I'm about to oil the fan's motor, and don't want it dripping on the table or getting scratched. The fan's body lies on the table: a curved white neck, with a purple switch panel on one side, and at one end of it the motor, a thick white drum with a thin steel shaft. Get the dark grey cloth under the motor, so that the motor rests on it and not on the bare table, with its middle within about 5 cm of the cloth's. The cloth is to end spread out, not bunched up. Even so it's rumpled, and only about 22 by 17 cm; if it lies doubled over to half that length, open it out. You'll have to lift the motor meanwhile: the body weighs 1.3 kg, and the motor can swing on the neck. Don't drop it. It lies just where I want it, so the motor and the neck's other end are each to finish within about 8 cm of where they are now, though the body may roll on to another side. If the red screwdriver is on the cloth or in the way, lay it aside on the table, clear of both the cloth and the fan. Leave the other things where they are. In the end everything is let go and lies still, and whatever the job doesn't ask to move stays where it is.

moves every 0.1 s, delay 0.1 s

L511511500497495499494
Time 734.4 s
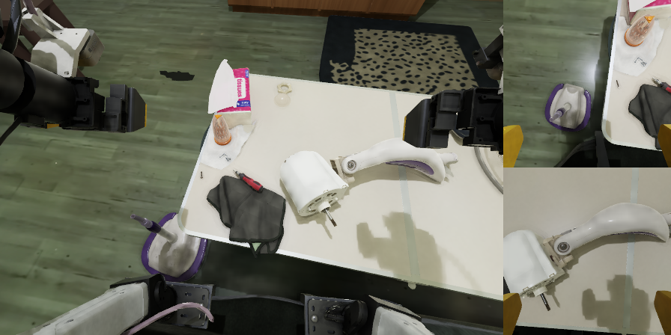C562 R571568300506588547599499490094 L440569311501589546600501496094

L522521500495490497494
L524523500495486497500
L522522499495481497494
L522523500495479497494
L520522500496479497500
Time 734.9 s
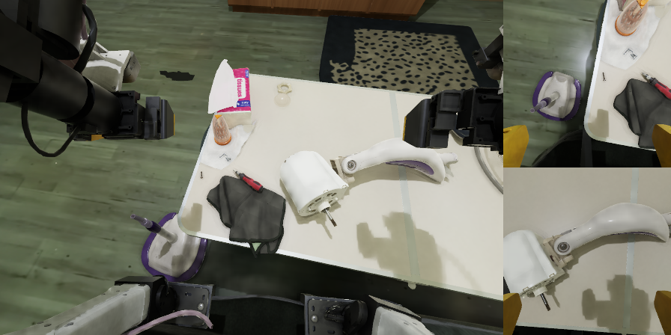C562 R571568300506588547599499490094 L451579310501593538600498503084

L520524501495478497494
L522526502494478497494
L521525503495479498500
L522526503495479498494
L524527502495478498494
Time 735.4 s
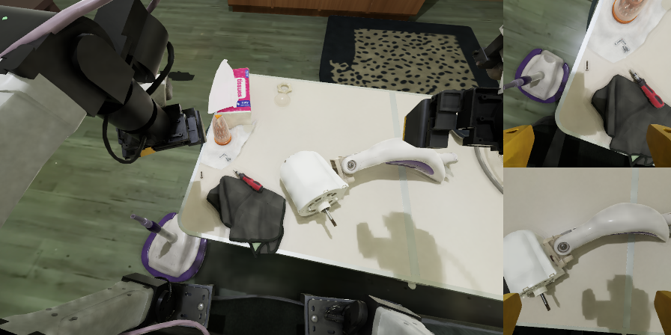C562 R571568300506588547599499490094 L462589310497596528597496524076

L522525502495480497500
L523526502495479497493
L525527502495479497494
L524525502495480497500
L525527502494480497494
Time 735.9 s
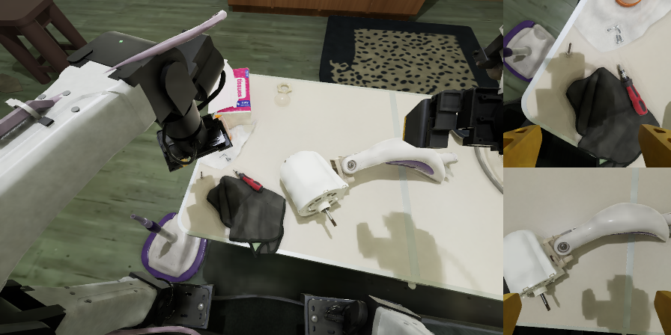C562 R571568300506588547599499490094 L473601310495598519590496544067

L527527502494480497494
L527526500494481497500
L528527500494481496494
L529526500494481495494
L528525500494482495500
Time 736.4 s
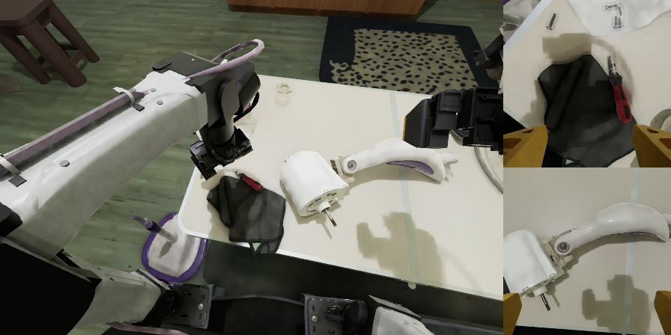C562 R571568300506588547599499490094 L483612310493599509579500562057

L520516500495486496500
L518512501497488496494
L518509502498490496494
L519509503498491496500
L517508503498492496500
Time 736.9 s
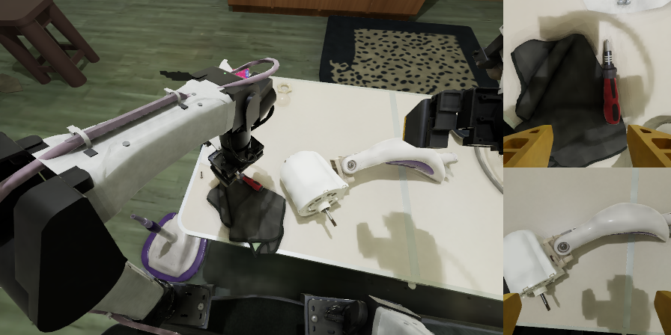C562 R571568300506588547599499490094 L490620309495600501569503573050

L516505504499493496500
L515502505500494496500
L514502505500495497500
L514502506500495497500
L515501507500495496500
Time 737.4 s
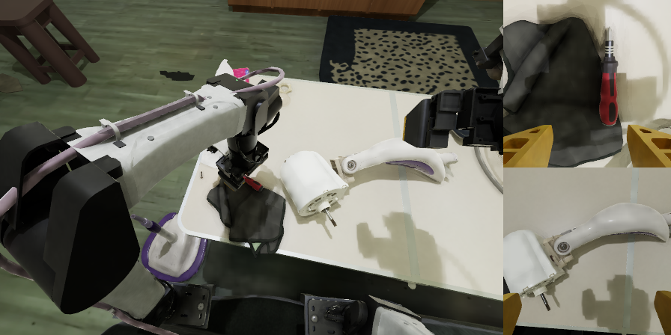C562 R571568300506588547599499490094 L493624309496600497564505577050

L514499507501496496500
L511497507501497497500
L510496506502498497500
L509495507502499497500
L508495506502499497500
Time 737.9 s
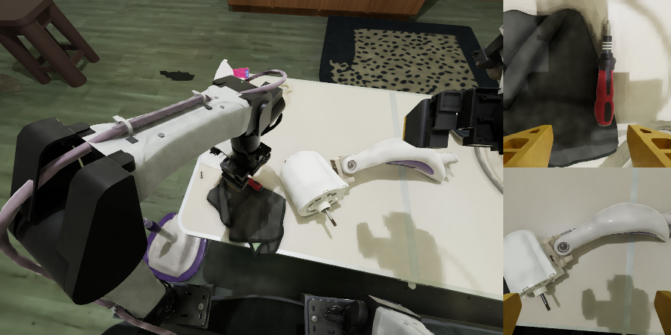C562 R571568300506588547599499490094 L494625309496600496561505579050

L507495506502499497500
L507495506502499497500
L506496505
L504497503
L502499501
hold
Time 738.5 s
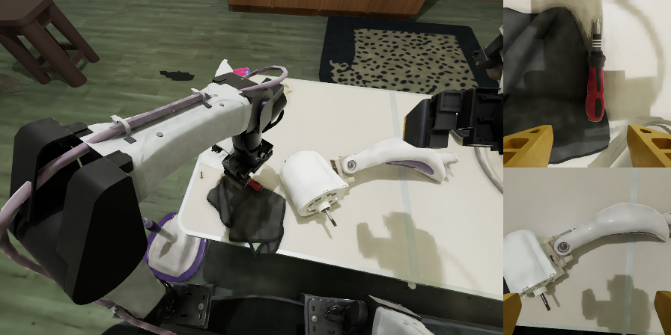C562 R571568300506588547599499490094 L496624310499600498560502580050

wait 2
L501511502496501495495
L501522504491501490495
L499531502487502487492
L495532498486502487492
L496526493488503490493
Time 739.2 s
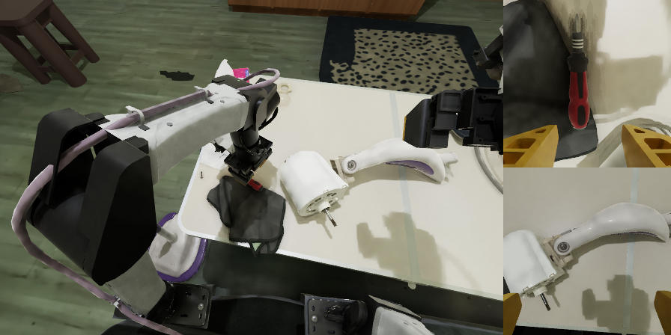C562 R571568300506588547599499490094 L498629314509599493560500580041

L497522489491503494500
L498519489494503497500
L496519489495502499500
L494518489496501500500
L494517489496501501500
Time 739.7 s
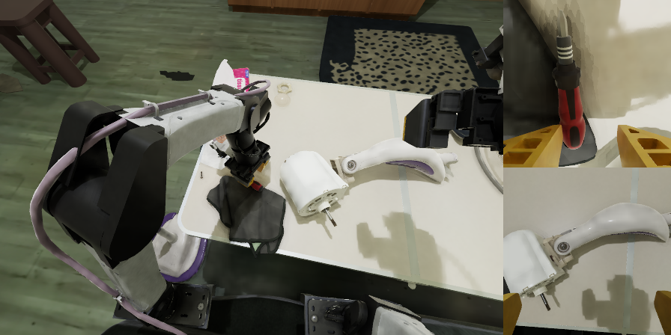C562 R571568300506588547599499490094 L499636314517598488561499579037

L493513489496501501500
L494513489496501501500
L494515489496501501500
L494516489496501501500
L494514488496501502495
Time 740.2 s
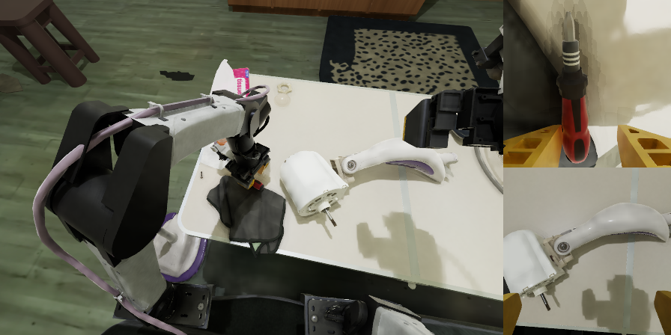C562 R571568300506588547599499490094 L500638314518598488561499579037

L494511488496501502495
L494508490496500502492
L493508490496500502492
L493508490497500502492
L493508491497500502492
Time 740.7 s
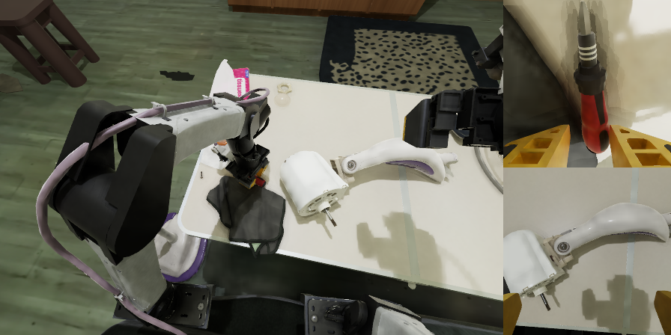C562 R571568300506588547599499490094 L500640313518598487561499579025

L493508490497500502492
L495504494498500501492
L495504494498501501495
L496504494498501501495
L496504494498501501506
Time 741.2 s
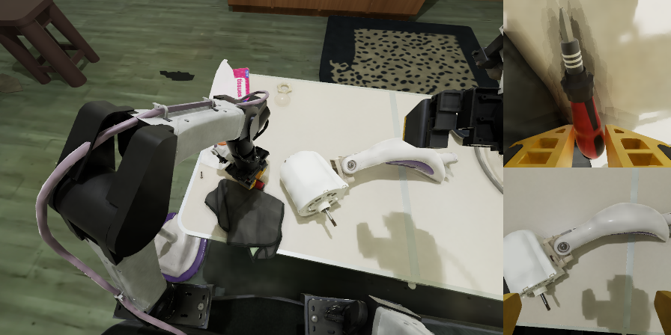C562 R571568300506588547599499490094 L499641312518597486561500579020

L496504494
L496504494
L496504494
L496504494
L496504494
L496504494
L496504494
L495492497
L494480500499503502500
L496469514502506503500
L503460537509510501500
L510470551513513500500
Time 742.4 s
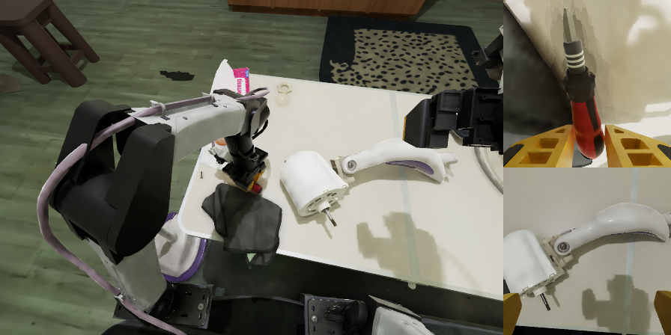C562 R571568300506588547599499490094 L498636311514597480564507577020

L510485552514516502500
L507496543512514503500
L508498541511515503500
L511497543512516503500
L513497544513515503500
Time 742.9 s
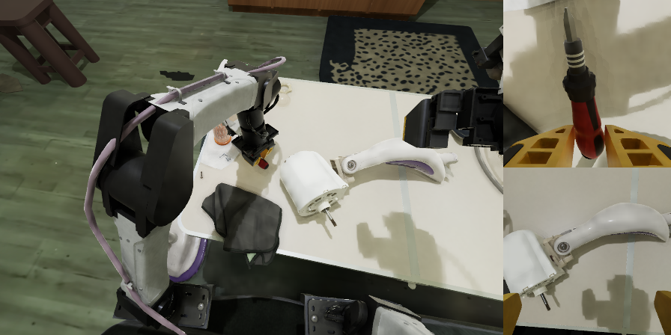C562 R571568300506588547599499490094 L503633327511599490575498566019

L514500542512516503500
L515501541512516504500
L516501539511516503500
L511498528509512503500
L508497524508510502500
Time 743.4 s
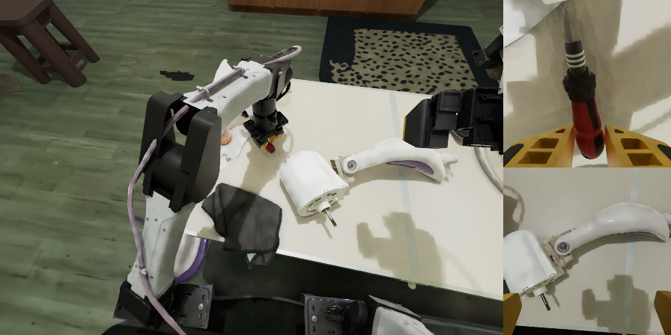C562 R571568300506588547599499490094 L509636342508600499586493551019

L507495523508509502500
L509496523508509502500
L508497520507508502500
L507497517507507502500
L505495515506506502500
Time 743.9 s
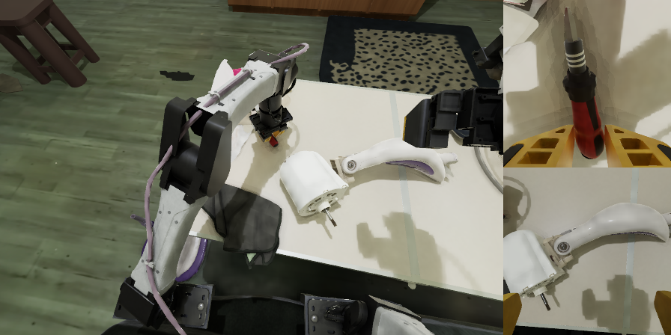C562 R571568300506588547599499490094 L512638349507600504590492543019

L504494515506505502500
L505494515506505501500
L505495515506505501500
L504495513505504501500
L503494510505503501500
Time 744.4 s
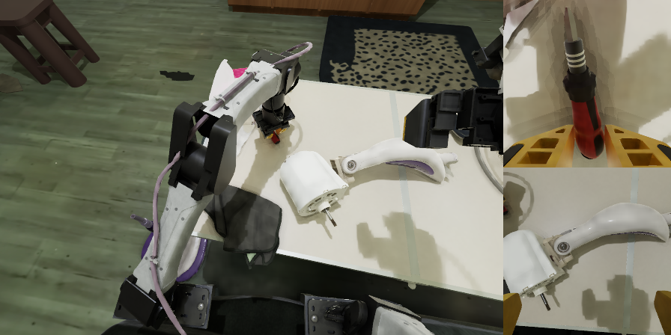C562 R571568300506588547599499490094 L514639352507600506592491538019

L501493508504502501500
L500494506504502502500
L501494506504502501500
L500494506504502501500
L500494505503501501500
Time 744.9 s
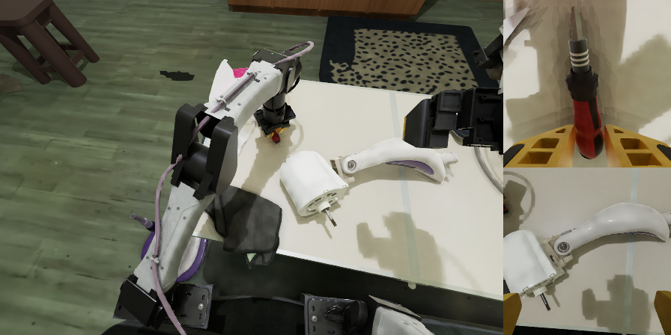C562 R571568300506588547599499490094 L514639353507600507593491536019

L500494504
L500496503
L500500500500500500506
hold
L500500499500500500506
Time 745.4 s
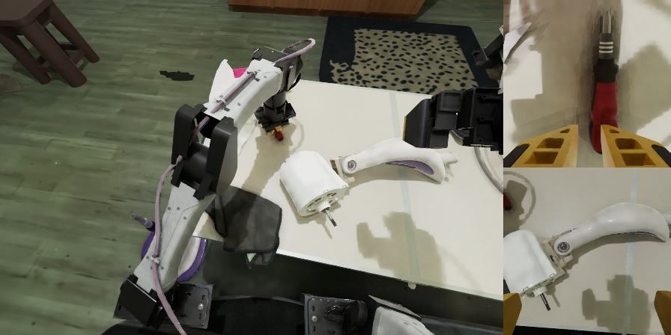C562 R571568300506588547599499490094 L514638354506599510593491535013

hold
L500500499499500500506
hold
L501500500500500500506
hold
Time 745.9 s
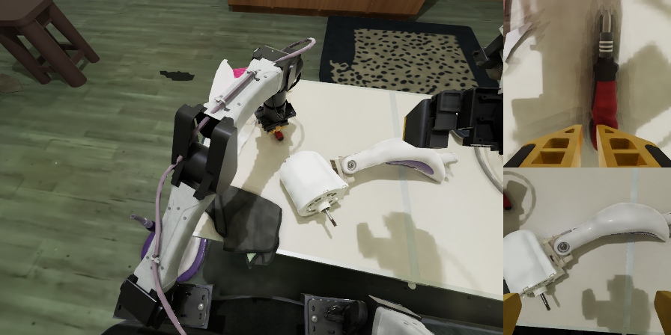C562 R571568300506588547599499490094 L514638354506599510593491535008

L500501499500500500506
hold
L499502499499500500506
L499502499
L500501499500500500506
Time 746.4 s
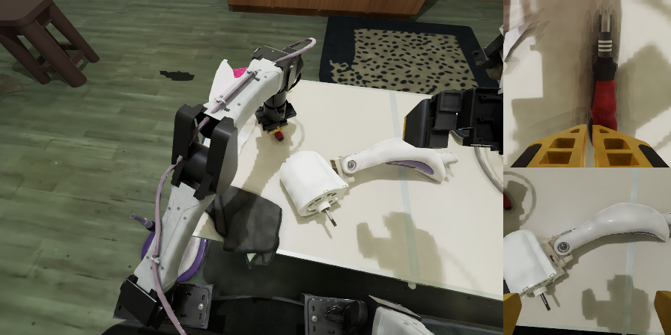C562 R571568300506588547599499490094 L514638354506599510593491535002

hold
L499501499499500500506
hold
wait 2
L499485495
L498471489
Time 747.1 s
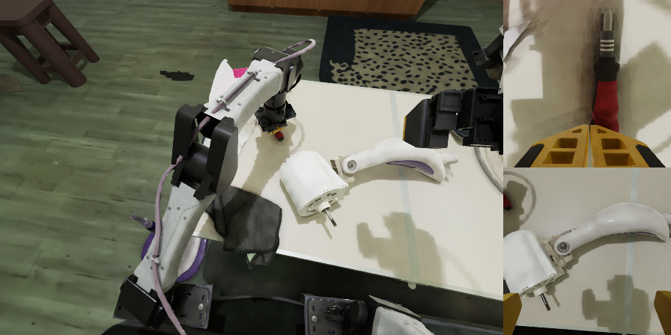C562 R571568300506588547599499490094 L514638354505599509593492535000

L498465489
L495456484504502495514
L491451478506504492508
L490454478505504492500
R499506503499505501500 L487460475505506490505
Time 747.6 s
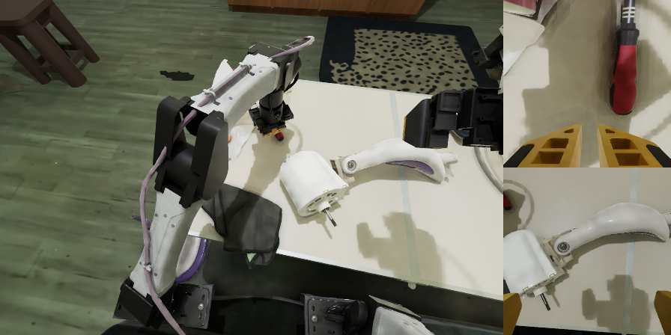C562 R571568300506588547599499490094 L511631347506600508594492533008

R497512506498510502500 L482471472504508488508
R496517508497514503500 L477476468502509488500
R497519508496517503500 L475474469502509486510
R499520508496520503500 L476473469504510485510
R499520508496520503500 L478474468504511485505
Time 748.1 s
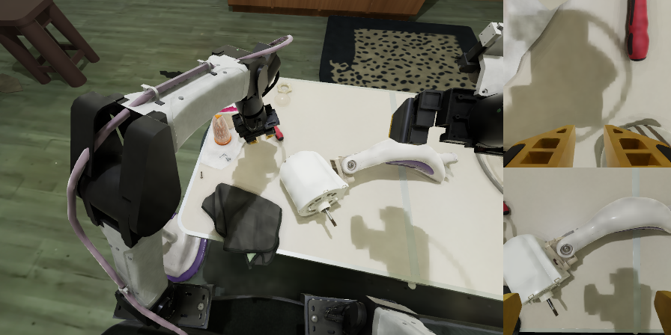C562 R569572303508589545598501480094 L503623335519598511595479524021

R499520508496521503500 L477476467504511485509
R499521508496521503500 L476479468504512484509
R499519508497520503500 L477482470504511485505
R499519507497520503500 L476485472504511486500
R499519508497520503500 L475488472504511486500
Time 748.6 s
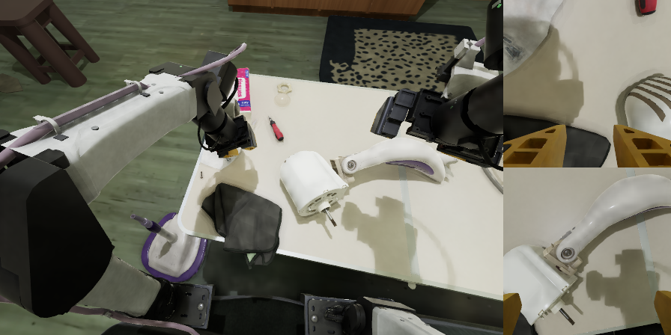C562 R567580306513592537592503460094 L492617323535593511592463513031

R499520508497520502500 L474490472504511487500
R499520508497520502500 L472493474505511487500
R498519507497520502500 L471496475505511488500
R498518508497520502500 L468499475505510488500
R500514506498515501500 L480497482505509490500
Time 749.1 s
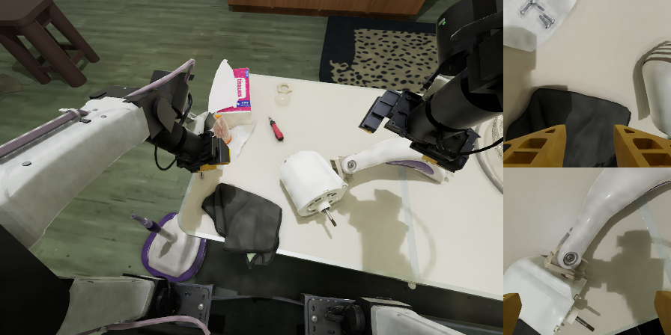C562 R565586309517594529581504441094 L478617313547588509588452506032

R500514506498515501500 L481497483506509490500
R499514506498515501500 L478498482506509489500
R497518508497517501500 L469501478506509489500
R498514507498514500500 L479499484507508491500
R499513507498515500500 L480500486508509491500
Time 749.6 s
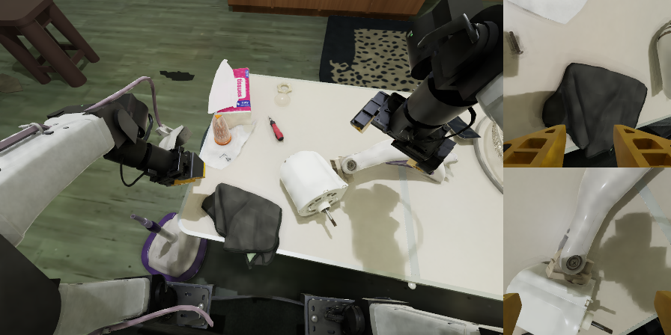C562 R564592311518596522570503428094 L465620306556583507583444500032

R499513507499515500500 L477502484507509490500
R498515509498517501500 L469506481507509489500
R499510508499513500500 L479506487507508491500
R498512510499516501500 L486511489508509491500
R497512511499518501500 L492513489507508491500
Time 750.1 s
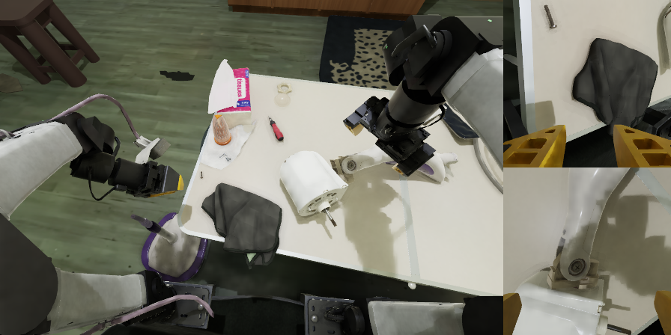C562 R563599313519597514557501418094 L453622299563578506578438492032

R497511511500517500500 L493514488505506491500
R497508509500515500500 L502512493504505492500
R498504508501513500500 L509510497504503493500
R499503508501511499500 L512510499503502494500
R499503507500509499500 L512508499502501494500
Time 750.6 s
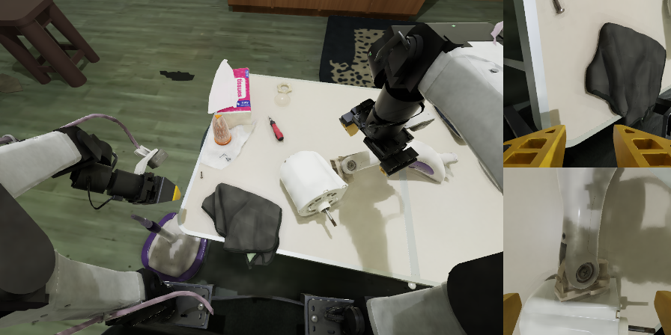C562 R562604316518598507542499409094 L451628296567574503573434484032

R498502507500507499500 L512506500502500495500
R499501507501507499500 L512505500501499495500
R499501506501506499500 L512505500501499495500
R498501505500506499500 L512505499500499494500
R498500505500505499500 L511504499499498494500
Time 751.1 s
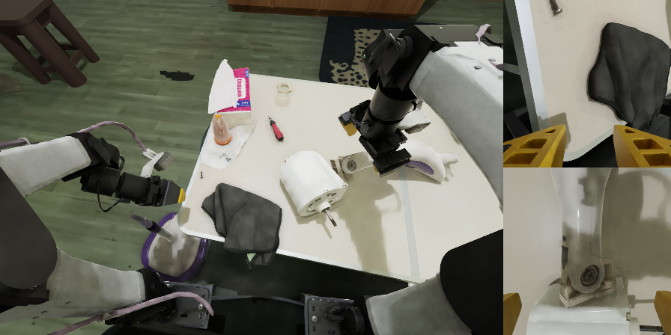C562 R562607317518598505535498406094 L453632297568573504572434481032

R499499505501504499500 L509501499499498495500
R499498505 L508499500500498496500
R499497504 L507498500500498496500
R499497503 L506498500500498496500
R499497503 L506498499500498496500
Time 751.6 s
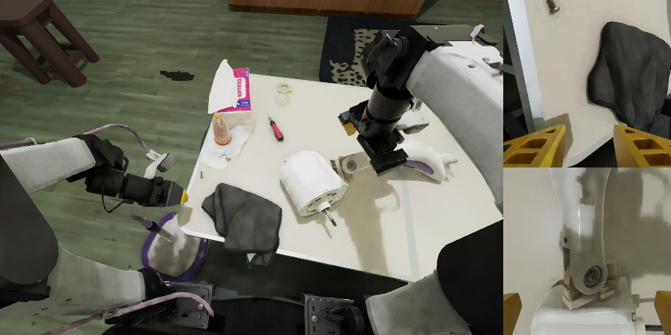C562 R561607318518598505532498405094 L454633297569573503572433481032

R500498503 L506498500500498496500
R501499502 L505498500500498496500
L503498501500498497500
L502499500
hold
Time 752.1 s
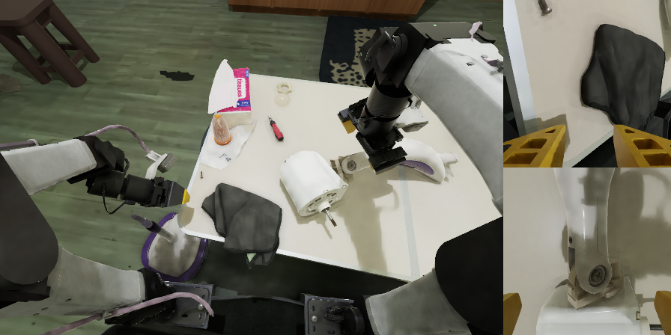C562 R561607319519598505531499405094 L455632296571570504570430482032

hold
hold
hold
R503515501500500500490 L508505502
R507529501500500500490 L518511504
R508533497498500500495 L519510503
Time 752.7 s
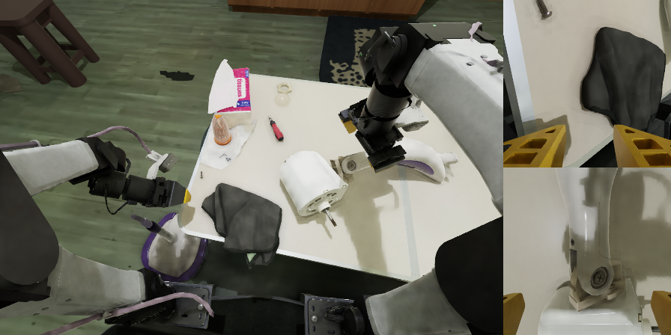C562 R561608320520598507531501405087 L457634297571570505570431481032

R510538492495500501494 L518507501497499499500
R512539494497500501494 L515506501
R511535493496500501500 L512505500
R509532491495499501500 L509504499498498500500
R507528494497499501500 L506503499
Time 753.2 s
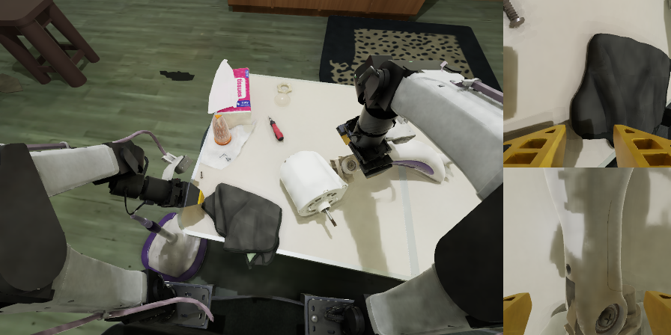C562 R564620320520598507530501405079 L463638298571570504569431481032

R507527494 L505502499
R506524492496500501500 L503500499
R506521492497500501500 L504500500
R505518493 L504500500
R505517492497499501500 L505500500
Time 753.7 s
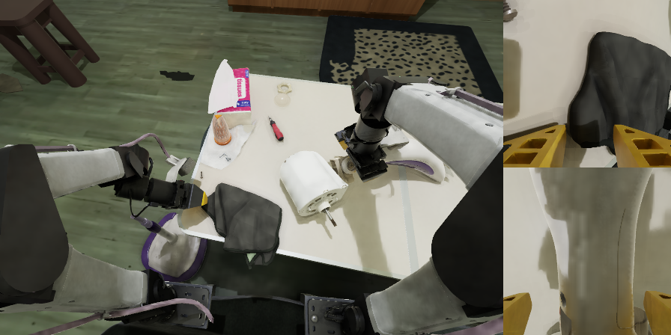C562 R565627321520598507530501405079 L465639297571570504570430483032

R504515492497499501500 L503499500
R504512492497499501500 L502499500
R503510492497500501500 L500498501
R503509492 L501499501501500500488
R504509492 L501501501501500500488
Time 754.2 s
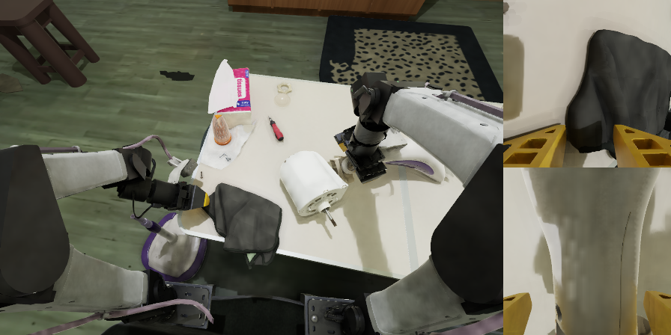C562 R566629321520598506530500405079 L466640297571570504570430484029

R504509492 L502503501501500500473
R502506494 L502504500500501500479
R500504497499499501460 L502503499500501500492
R499502499500499501460 L501502499499500500492
R499501499500500501460 L501502499499500500492
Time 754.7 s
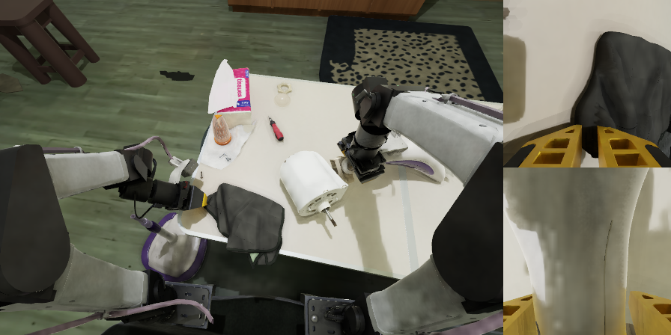C562 R567631319520598505530498405054 L466641297571570505570431483008

R499501498500500501460
R499501498500500501460 L501501499
R500501498499500501460
R499501498
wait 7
R500491499
R500480499
R499465501500500504490
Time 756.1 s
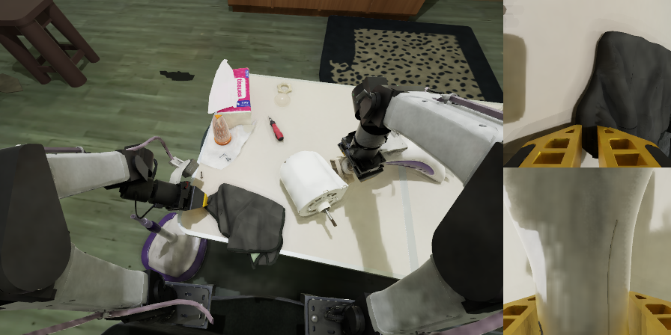C562 R567631319519598504530498405050 L467641297571570504570430483008

R499450505501500506490
R499451517508499505490
R499442527513499506490 L506499509
R497436523511499508490 L512498518500498500492
R497443519510499507490 L510497517
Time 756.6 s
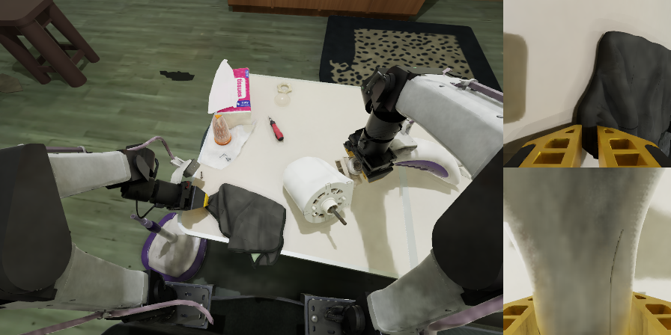C562 R567623315514599492529488405049 L468641298571570504569430483008

R496457520512499505490 L514495521500496500492
R493469517512499504490 L520494525501495500492
R493473514510499503490 L532494524501495500492
R494472513510499503490 L537494520499494500492
R494472513510499502490 L530494513496493500492
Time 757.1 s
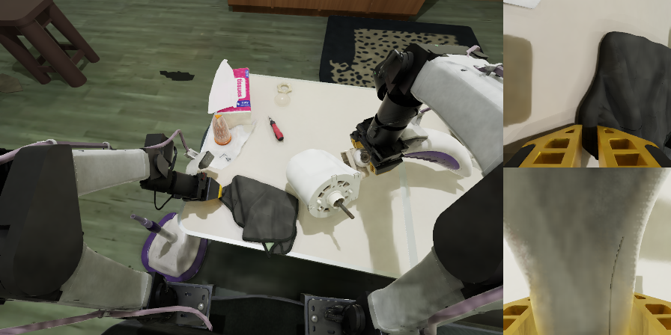C562 R568617316510599493530490405049 L478642305571570506570431480008

R495474512510499502490 L530495509495492500492
R497478509508500501490 L532496510497492501492
R498483505506500501490 L529497507497493501492
R499486502505500500490 L530498505495493501492
R499489501504500500490 L529499507496493501492
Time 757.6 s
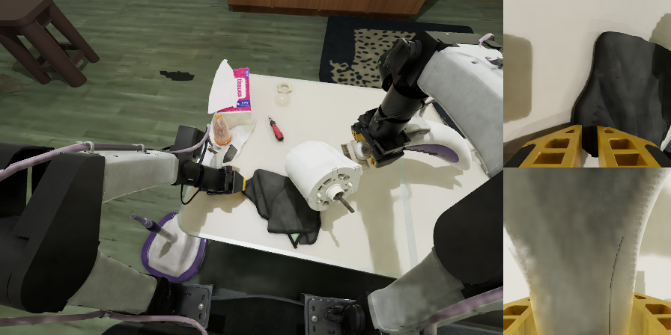C562 R567613319508600498530496405049 L493641309571570508570431483008

R500493501 L529500508497494501492
R500497501 L517500507497494502492
L514499510498494502492
L513497513500495502492
L515497514501496502492
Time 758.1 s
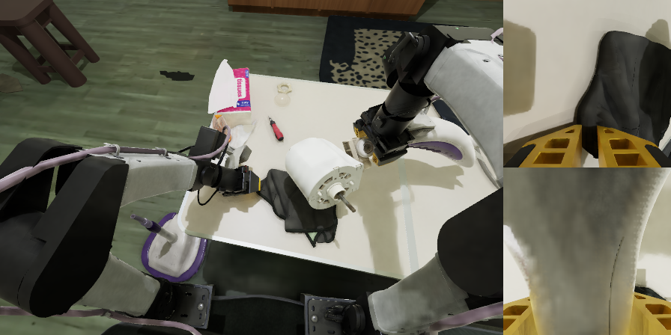C562 R567611320508600501530498405049 L502642308571570507570430488008

L513497514502496502492
L511497514502496501492
L509497514502496501492
L508497513502496502492
L508496513503496502492
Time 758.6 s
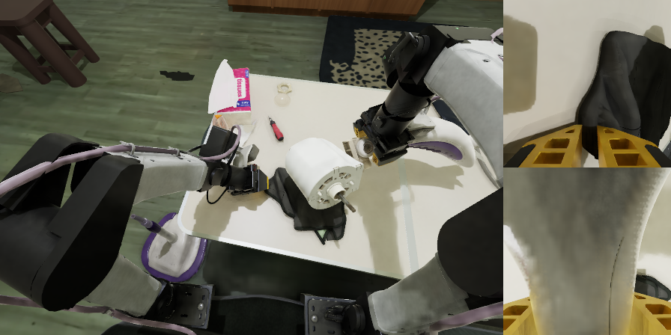C562 R567611320508600501530498405049 L507642309571570508571430490008

L509496514503497502492
L506497513503497502492
L503497513503497501492
L501497512503497501492
L500497511503498501492
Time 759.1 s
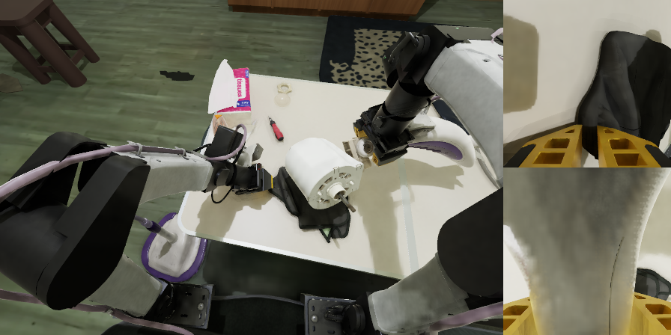C562 R567611320508600501530498405049 L510642310570570509571430490008

L500497511503498501492
L500497511503498502492
L500497510503498501492
L500497508
L500498504
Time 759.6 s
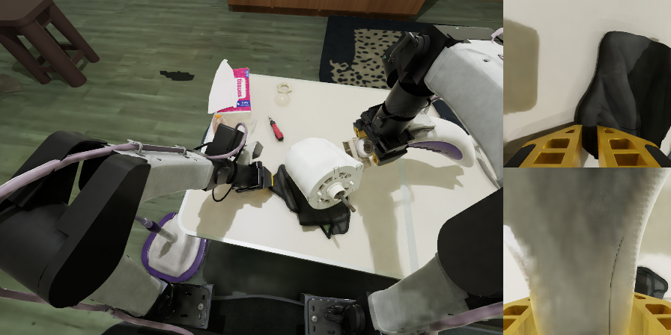C562 R567611320508600501530498405049 L510642312570571511572431490008

L501498503
L501498501
hold
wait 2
L501499500500500500520
L500499500500500500520
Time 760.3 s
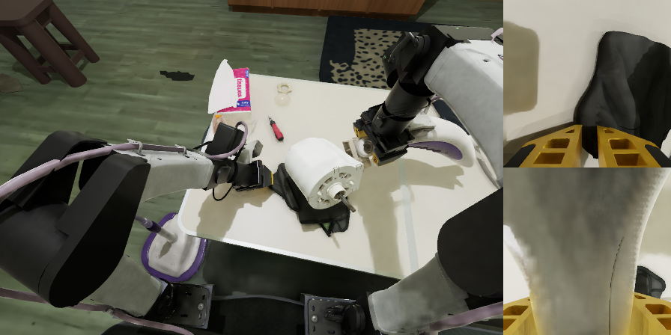C562 R567611320508600501530498405049 L510641312569571512572432490010

L500499500500500500515
hold
hold
hold
L487492495
L475484492
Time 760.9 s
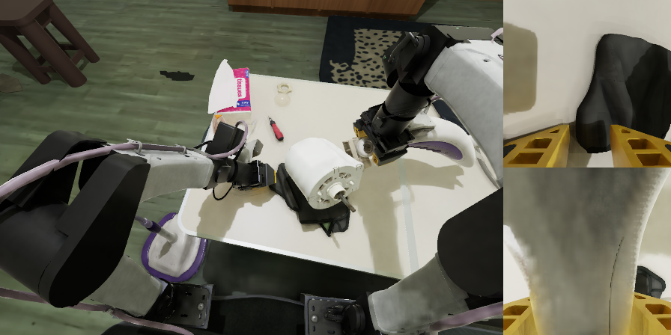C562 R567611320508600501530498405049 L510641312569571512572431491027

L476482493
R499512501504500503490 L474476493504502497500
R498522503509499507490 L472476487502503497500
R496528498509499509490 L472476486501503497500
R496525487503499508490 L472473487503504497500
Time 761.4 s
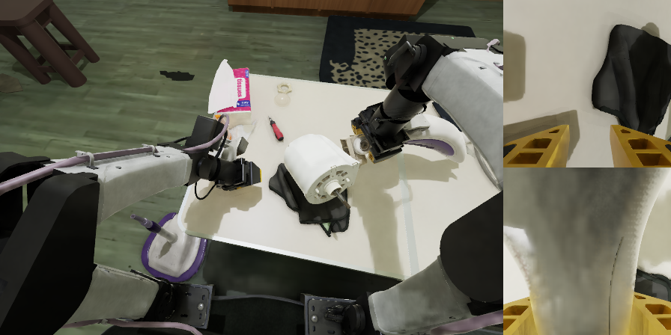C562 R567614324505599510530508405049 L499634310567573512574433494027

R495519485500499506490 L472472486503504496500
R494513491502499505490 L471468490505504496500
R495507494502500504490 L483473496507504495500
R496506492501500504490 L486473500508504495500
R496507492501500503490 L486474498506504496500
